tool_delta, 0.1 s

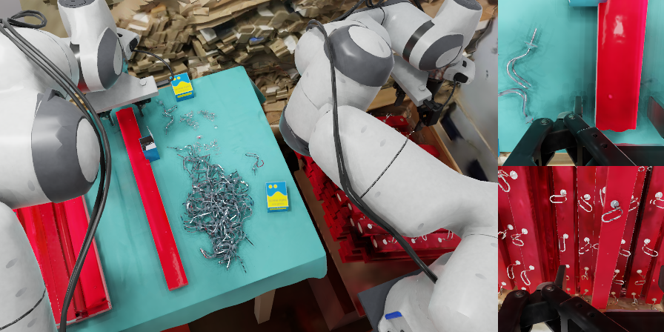R 406 1079 691, -11 97 -20, -40 14 91, 88. L -283 970 624, 3 100 -8, -94 0 -35, 66. Camera 987, 0 89 46, 100 0 0

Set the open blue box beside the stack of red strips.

R500500500500500500500 L501500476500501500502
